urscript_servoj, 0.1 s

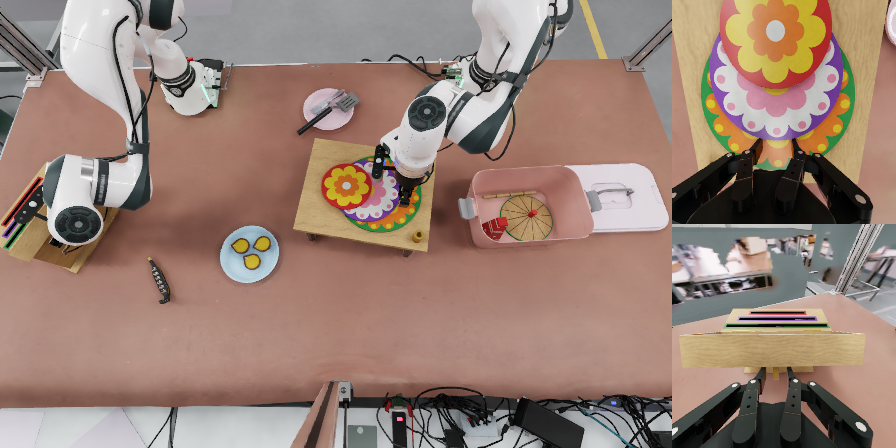R joints 48 35 -56 -106 -15 111 114, 555 -690 224, -28 -67 -68, -92 38 0, 36. L joints -26 12 -9 -120 6 131 61, 469 204 180, 1 3 -100, -98 19 0, 51. Camera 869 35 1046, -34 -2 -94, 0 100 -2
servoj([0.8441, 0.6185, -0.9814, -1.8436, -0.2677, 1.9369, 1.9878]) # right
rq_move(151) # right
servoj([-0.4615, 0.2077, -0.1644, -2.1011, 0.1122, 2.2892, 1.0560]) # left
rq_move(110) # left

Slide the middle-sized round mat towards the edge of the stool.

servoj([-0.5015, 0.2752, -0.1746, -2.0643, 0.1367, 2.3083, 0.9826]) # left
rq_move(112) # left
